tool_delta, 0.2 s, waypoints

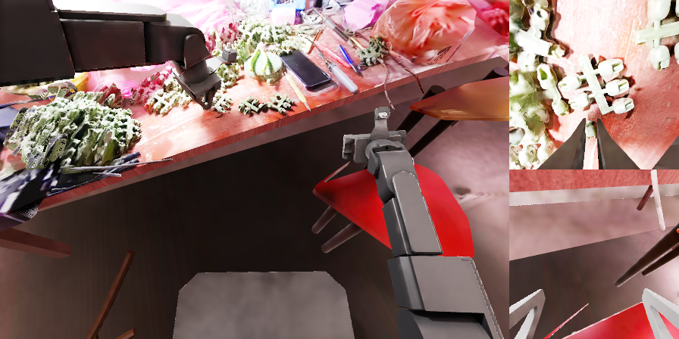R 312 509 393, 12 53 84, 98 -17 -3, 99. L -122 410 422, 5 100 4, 64 0 -77, 11. Base. Camera 428, 0 87 49, 100 0 0

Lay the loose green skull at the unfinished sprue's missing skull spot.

R500500500500500500499 L499500506500500500497 B500500500
